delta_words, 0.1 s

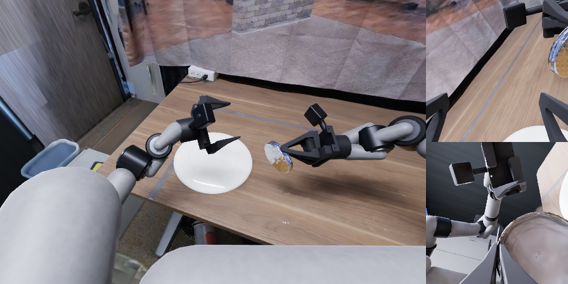R 166 359 326, -100 1 -4, -1 94 34, 3. L 45 348 412, 94 5 34, 25 55 -79, 88. Base. Camera 544, 0 72 70, 100 0 0

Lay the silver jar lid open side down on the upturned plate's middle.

R left 7 up 7 away 23 tipnear 3 cw 1 tipleft 5 close 3 L right 21 up 3 away 3 cw 1 tipright 1 open 2 B500500500
